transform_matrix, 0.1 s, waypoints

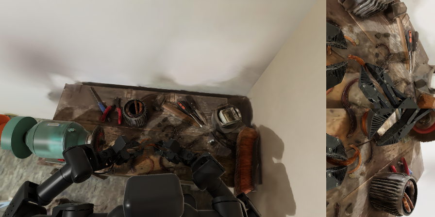R 349 -2 72, 45 68 -58, 83 -56 0, 12. L 338 76 103, 40 -59 -70, -82 -57 2, 26. Camera 62 -35 1154, 42 -1 -91, -3 -100 0
right matrix: 0.327 0.831 0.449 0.349 0.484 -0.556 0.676 -0.002 0.812 -0.004 -0.584 0.072; gripper: 0.012
left matrix: 0.407 -0.823 0.396 0.338 -0.569 -0.568 -0.594 0.076 0.714 0.016 -0.700 0.103; gripper: 0.026

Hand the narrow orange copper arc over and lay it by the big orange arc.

right matrix: 0.323 0.832 0.451 0.351 0.480 -0.555 0.679 -0.001 0.815 -0.002 -0.579 0.075; gripper: 0.000
left matrix: 0.290 -0.910 0.298 0.346 -0.636 -0.415 -0.651 0.053 0.716 -0.001 -0.699 0.099
